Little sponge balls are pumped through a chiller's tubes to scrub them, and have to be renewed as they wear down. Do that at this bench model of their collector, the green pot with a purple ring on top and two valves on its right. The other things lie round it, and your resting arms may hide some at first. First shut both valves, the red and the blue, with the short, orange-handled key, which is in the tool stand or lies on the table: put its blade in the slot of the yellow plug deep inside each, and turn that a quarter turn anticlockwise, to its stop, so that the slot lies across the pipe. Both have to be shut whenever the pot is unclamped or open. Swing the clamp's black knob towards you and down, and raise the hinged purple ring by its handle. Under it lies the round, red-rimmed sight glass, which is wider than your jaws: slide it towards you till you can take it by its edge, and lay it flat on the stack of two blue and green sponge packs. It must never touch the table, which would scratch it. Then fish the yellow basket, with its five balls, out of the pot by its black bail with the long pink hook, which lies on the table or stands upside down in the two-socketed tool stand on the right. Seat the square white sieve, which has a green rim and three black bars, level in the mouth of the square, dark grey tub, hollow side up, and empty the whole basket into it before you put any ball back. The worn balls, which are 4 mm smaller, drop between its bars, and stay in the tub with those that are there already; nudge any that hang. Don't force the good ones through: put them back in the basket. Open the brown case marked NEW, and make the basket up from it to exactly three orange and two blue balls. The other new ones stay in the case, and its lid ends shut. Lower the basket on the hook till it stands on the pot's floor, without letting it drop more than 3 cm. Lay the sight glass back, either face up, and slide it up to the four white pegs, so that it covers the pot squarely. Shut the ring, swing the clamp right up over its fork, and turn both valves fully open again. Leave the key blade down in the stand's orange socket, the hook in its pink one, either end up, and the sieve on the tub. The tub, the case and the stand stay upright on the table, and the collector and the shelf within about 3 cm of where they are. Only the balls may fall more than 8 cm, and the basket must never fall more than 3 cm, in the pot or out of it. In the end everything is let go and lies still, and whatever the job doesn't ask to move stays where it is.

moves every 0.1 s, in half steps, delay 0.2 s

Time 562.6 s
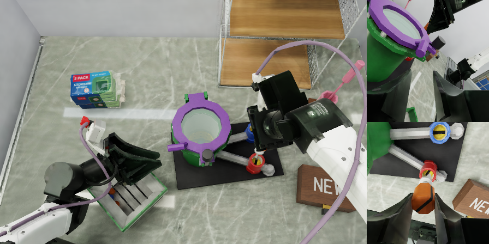C565 R541674319489591539597501524030 L477665306591487539522435427031

R502500500512474501490
R502500504512482501490
R502498504512484503490
R502496504512486503490
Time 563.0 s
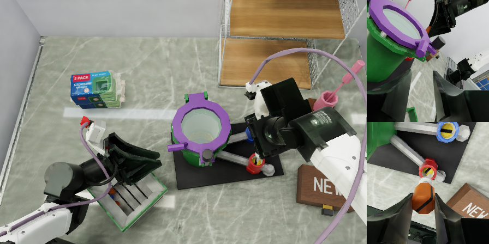C565 R541676316485591538593500538030 L477665306591487539522435427031

R502492504512486503490
R502490506512488503490
R503486508512488503490
R501482508514488503490
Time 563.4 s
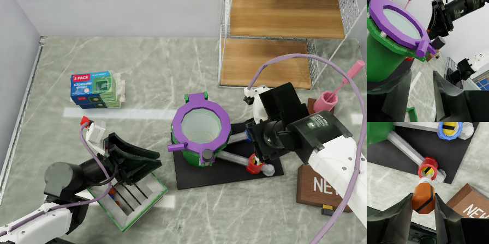C565 R541679315485592537592500539030 L477665306591487539522435427031

R501480508514490505490
R501478508514490505490
R501478508512490505490
R501476508512490503490
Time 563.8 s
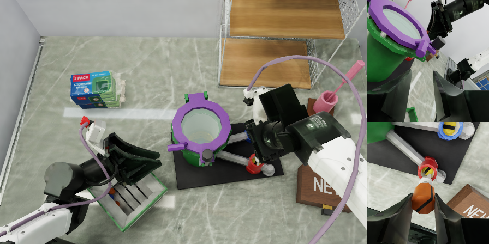C565 R541680315485592537592499540030 L477665306591487539522435427031

R501478508512490503490
R500486506508492501490
R500494504504496502490
hold
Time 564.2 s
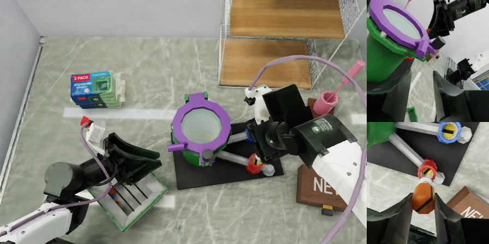C565 R541677316482590540591499542030 L477665306591487539522435427031

R500506500
R500506500
R500504500
R500504500
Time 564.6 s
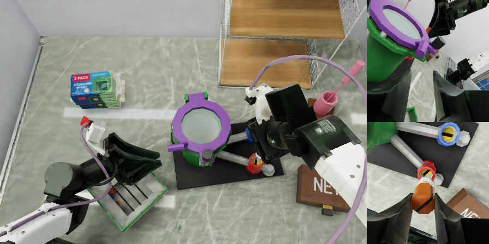C565 R541676316481589541590499544030 L477665306591487539522435427031

R500504500
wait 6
R500508502
R500514504502502502490
R500516504
R500516504
R498510506
R497508508506500502490
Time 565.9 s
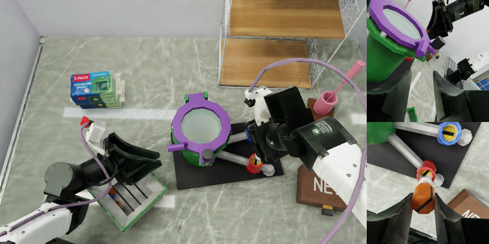C565 R541680316481590540590499544030 L477665306591487539522435427031

R498510506
R498512506
R498512506
R498512506
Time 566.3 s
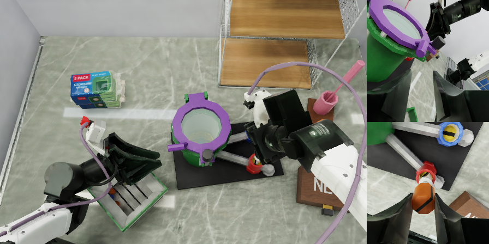C565 R541682316481589541590499544030 L477665306591487539522435427031

R498506504
R498506502
R500508500502500502490
R500510498
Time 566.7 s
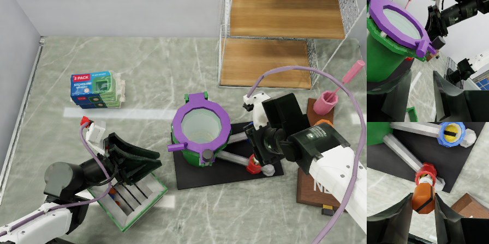C565 R541685316481589541590499544030 L477665306591487539522435427031

R500504500
hold
R500494502
R500494502
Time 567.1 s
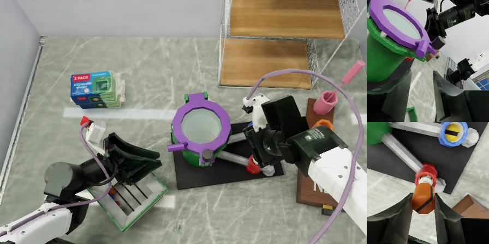C565 R541687316481589541590499544030 L477665306591487539522435427031

R500494500
R500494500
R500494500
R500494500
R500494500
R500494500
R500496500
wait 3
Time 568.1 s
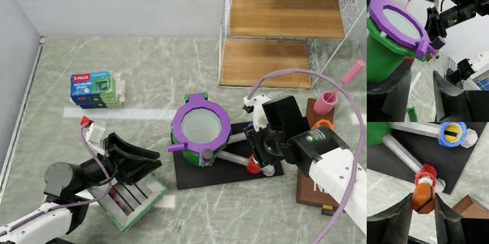C565 R541686316481589542590499544030 L477665306591487539522435427031

hold
R500502502
R498504504
R500510502
R500514498
R500514498
R500508500
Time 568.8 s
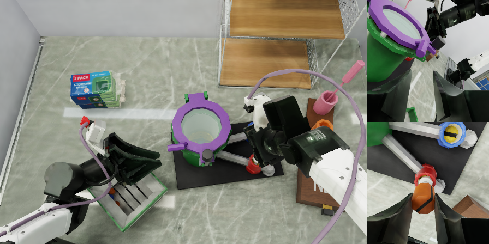C565 R541687316480589542590499544030 L477665306591487539522435427031

hold
hold
hold
hold
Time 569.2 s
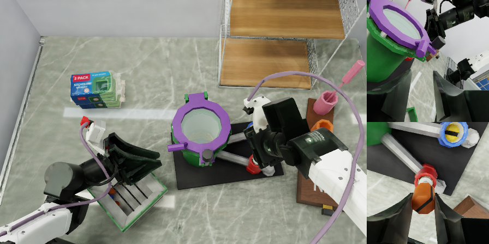C565 R541687316480589542590499544030 L477665306591487539522435427031

R506508504500506494490
R510514505501510492490
R512514505501526492490
R510514501499538492490
R510510501499550492490
R516508501499558490490
R516508499499562490490
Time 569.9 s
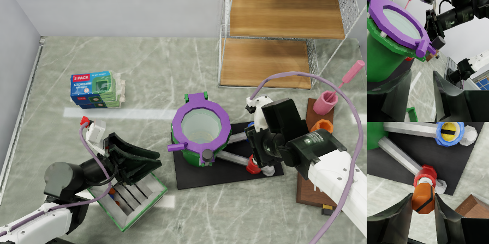C565 R542688316485588544594499533030 L477665306591487539522435427031

R518510499497566490490
R518510499497566490490
R518510497495566490490
R518510495495566490490
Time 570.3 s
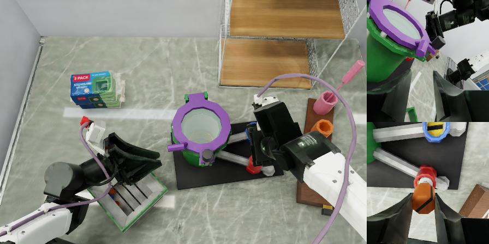C565 R542688316495588547599499511030 L477665306591487539522435427031

R518510495495566490490
R518510493495566490490
R517510491493566488490
R517510491493566488490
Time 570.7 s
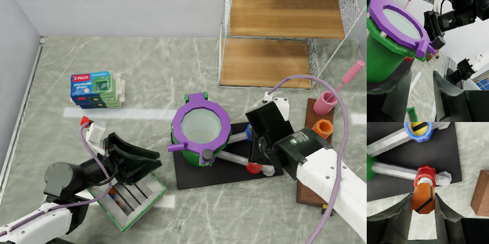C565 R543688316508588546599500483030 L477665306591487539522435427031

R517510489495564488490
R515508487495564490490
R515508487495564490490
R515508487495564488490
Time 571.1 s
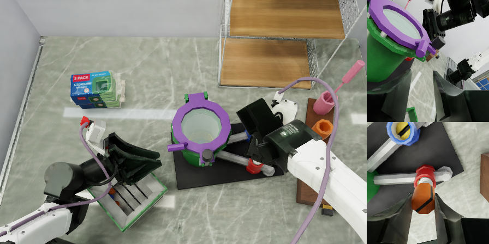C565 R543688316520589541590499457030 L477665306591487539522435427031

R513508487493564488490
R513508485495564488490
R511508485495564490490
R511508483495564490490
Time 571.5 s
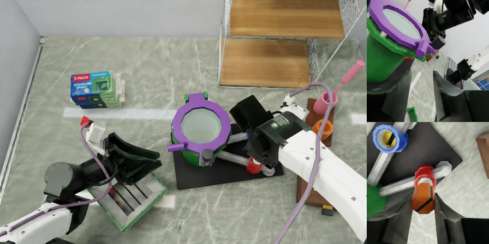C565 R544688315531589533574499433030 L477665306591487539522435427031

R509508483493562488490
R505508490495558490490
R504508496499552492490
R502508500501544492490
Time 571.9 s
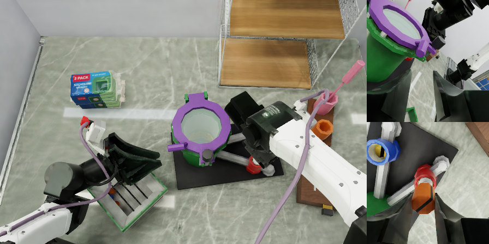C565 R544688315539589522553498415030 L477665306591487539522435427031

R502508500501532492490
R500508502501520492490
R500508502501512492490
R500508502499510492490
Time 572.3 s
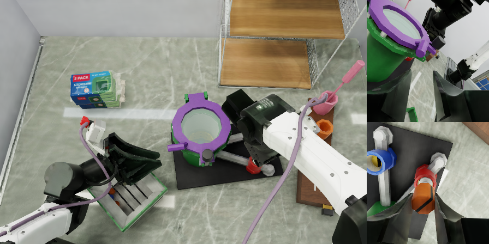C565 R544688314543589515537498407030 L477665306591487539522435427031

R500508502500510494490
R500508502500510494490
R502508502502510494490
R502508502502508496490
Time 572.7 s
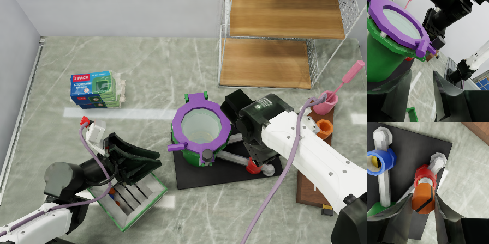C565 R544688314544589514536497407030 L477665306591487539522435427031

R500508502502508498490
R500508500500506498490
R500508500
R498508500
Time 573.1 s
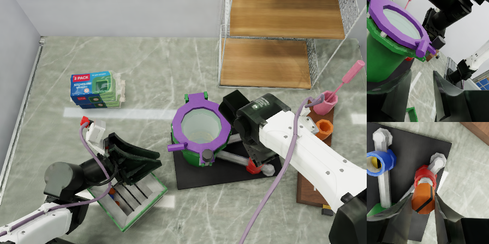C565 R544688314545588514535497406030 L477665306591487539522435427031

R500508500
R500504500500494500490
R500502500500484500490
R504496496498480500490
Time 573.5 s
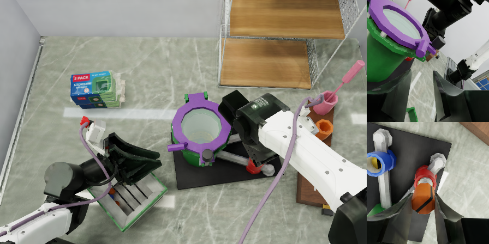C565 R544688314546588514534497406030 L477665306591487539522435427031

R507488489496476498490
R507476488496478498490
R509462485494480498490
R500430500502484502490
R491398517511484507490
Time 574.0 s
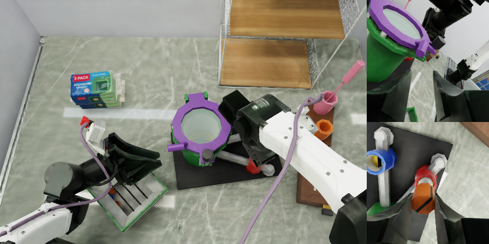C565 R544688314545588515538497407030 L477665306591487539522435427031

R520398527509476507490
R550418535506470506490
R567442540508468505490
R583454537504460502490
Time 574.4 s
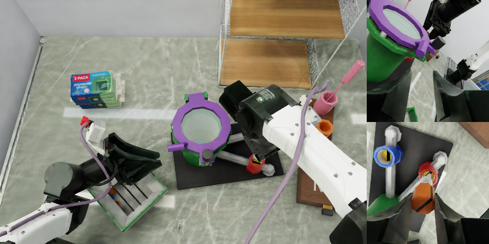C565 R544680317542589518542499409030 L477665306591487539522435427031

R582462531502452500490
R582470529500448498490
R586476528498448496490
R584478531498446494490
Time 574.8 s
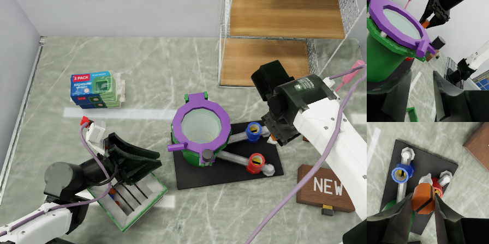C565 R555675325537589525549504413030 L477665306591487539522435427031

R582478531500446494490
R557480518502454494490
R559480518502454494490
R563480520500452494490
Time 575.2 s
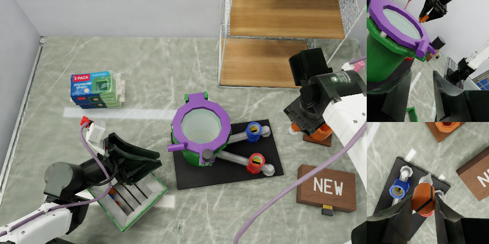C565 R568675331533590529560503420030 L477665306591487539522435427031

R580476527502452496490
R590476532503454492490
R581474539505454490490
R567474544505456490490
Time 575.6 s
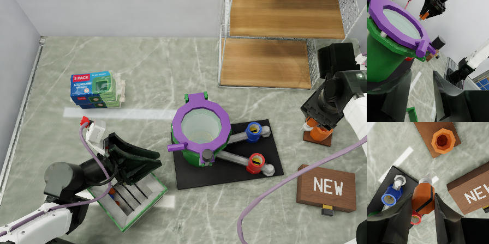C565 R579675333529590532570503428030 L477665306591487539522435427031

R555476543505458490490
R546478535505464490490
R532488522503470492490
R521494513503474492490
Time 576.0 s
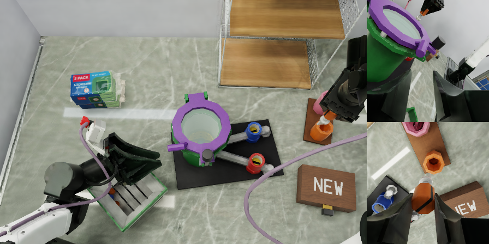C565 R589674338527590535578502437030 L477665306591487539522435427031

R514500507504478494490
R512504505502482494490
R512510499500484494490
R512512495498486494490
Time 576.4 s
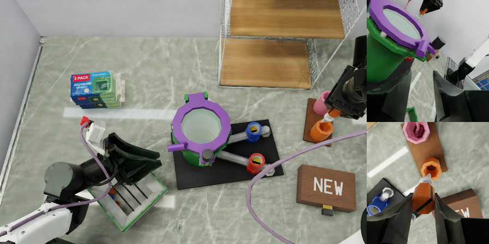C565 R592675340525589537581501442030 L477665306591487539522435427031

R514516495498486496490
R514512495498486496490
R512508497500486496490
R510502499500486494490
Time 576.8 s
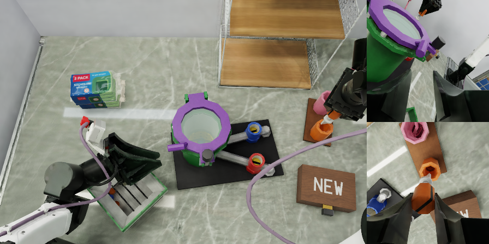C565 R592677340525590536582500443030 L477665306591487539522435427031

R506500500500486494490
R506498500500486496490
R506498500500486496490
R506498500500488496490
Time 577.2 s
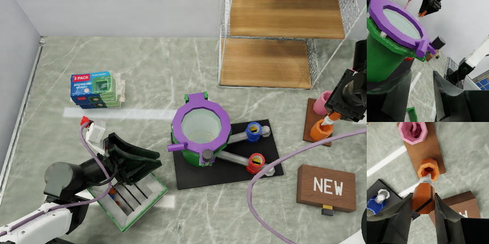C565 R593678340525590536582500443030 L477665306591487539522435427031

R506498498500490496490
R504496498500494498490
R502496498
R500494500
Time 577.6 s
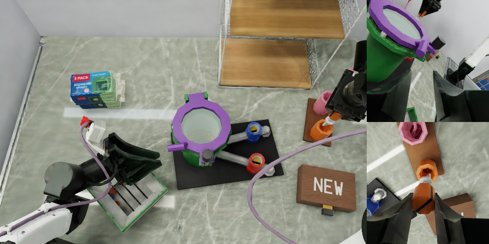C565 R594678340525590537585499447030 L477665306591487539522435427031

R500494500
R500494500
R500494500
R500494500
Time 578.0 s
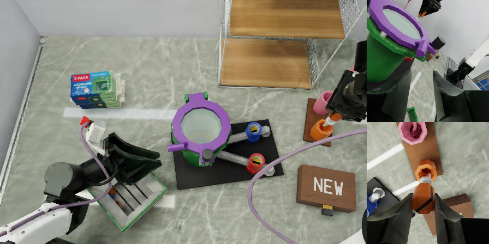C565 R594678339524590537586498448030 L477665306591487539522435427031

R500494500
R500494500
R500494500
R500494500
R500494500
R500494500
R500494500
R500494500
R500496500
R500496500
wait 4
R500504502
R502508506
R504512506
R504518506
R502524506
R501528508
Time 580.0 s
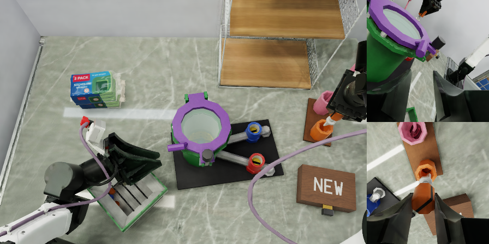C565 R594678339524589538585499448030 L477665306591487539522435427031

R500538506
R500542504
R498546502
R498548502
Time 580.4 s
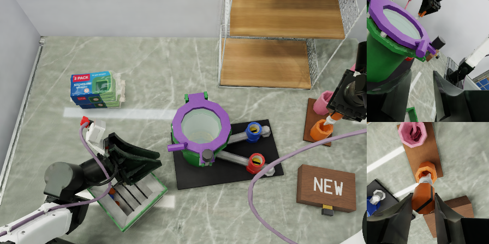C565 R594679340525589538585499448030 L477665306591487539522435427031

R500548504
R500544504
R500540506
R500538504
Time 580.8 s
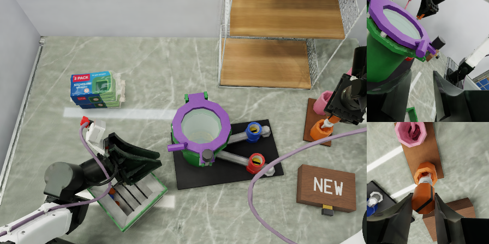C565 R594683340524589538585499448030 L477665306591487539522435427031

R500540500
R500542498496500500490
R500538496
R500528498
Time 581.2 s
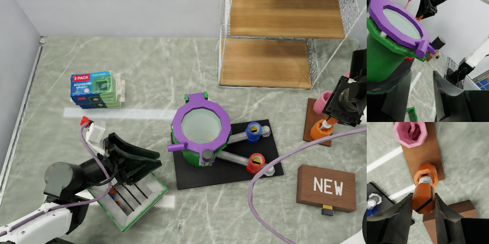C565 R594686340524589538585499448030 L477665306591487539522435427031

R500526500
R500524498
R500524498
R500524498
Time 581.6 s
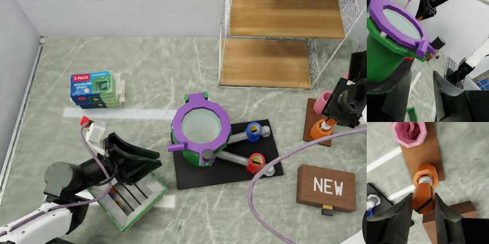C565 R594687340524589538585499448030 L477665306591487539522435427031

R500522498
R500518500
R500514500
R500514500
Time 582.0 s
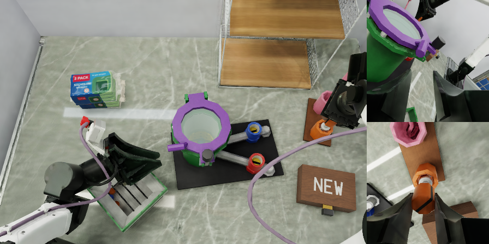C565 R594688339524589538585499448030 L477665306591487539522435427031

R500512498
R500508498
hold
hold
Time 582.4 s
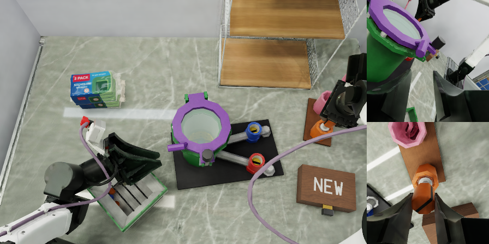C565 R594690339524590537585499448030 L477665306591487539522435427031

hold
R502508504
R502518506502500500490
R502526502
R500530496498500500490
R500518500500500500523
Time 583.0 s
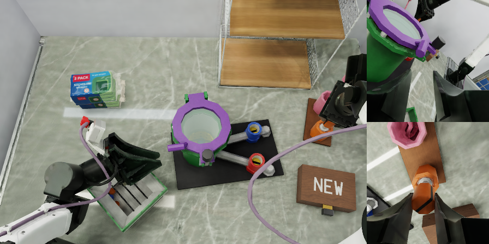C565 R594692339524590537585499448030 L477665306591487539522435427031

R502508500498500500523
R502504500500500500522
hold
hold
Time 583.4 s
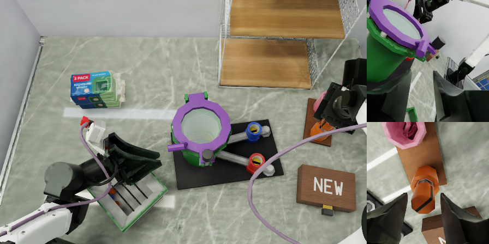C565 R594694339524590537585499448052 L477665306591487539522435427031

hold
R500504498
R500504498
R500502498
R500502496498500500500
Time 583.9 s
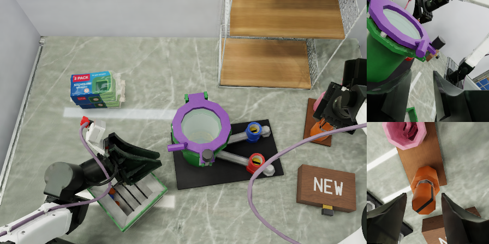C565 R594694340524590537585499448052 L477665306591487539522435427031

R500502494
R497498486494500500500
R496494476492500501500
R490468469492500501500
R483444461492500501500
R480416465500500500500
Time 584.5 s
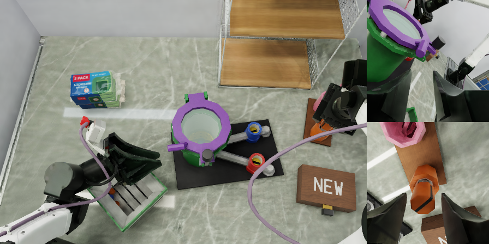C565 R594695338523590536585498448052 L477665306591487539522435427031

R479386479510500497500
R484396493516500497500
R488422497512500497500
R490454495506498498500
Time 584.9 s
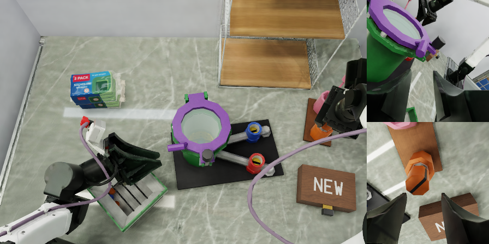C565 R593689334523592533585498447052 L477665306591487539522435427031

R492472495
R492472499
R492470501
R494472502
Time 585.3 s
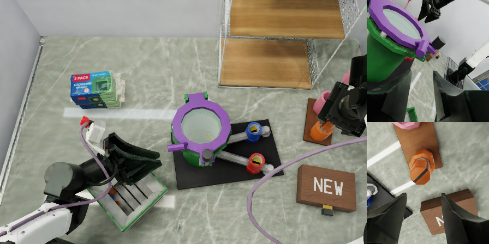C565 R592685333523591534585498447052 L477665306591487539522435427031

R496474502506500498500
R500480500
R500490500
hold
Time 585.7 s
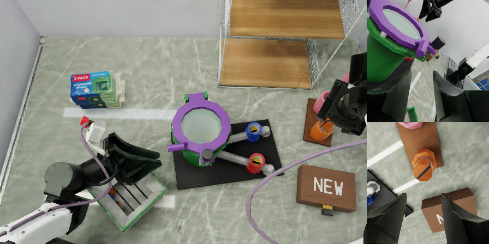C565 R591682333524590536585498448052 L477665306591487539522435427031

R500504502
R500504502
R500504502
R500504502
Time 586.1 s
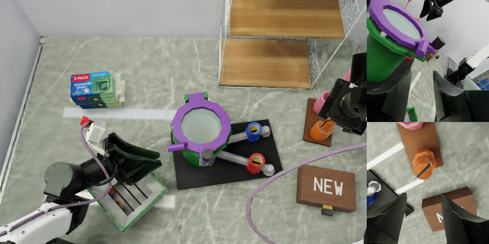C565 R591680333524590537585499447052 L477665306591487539522435427031

R500504502
R500504502
R500504500
R500504500
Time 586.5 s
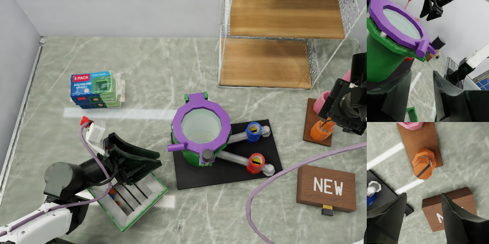C565 R591680333524590537585499447052 L477665306591487539522435427031

R500504502
R500504502
R500504502
R500504500
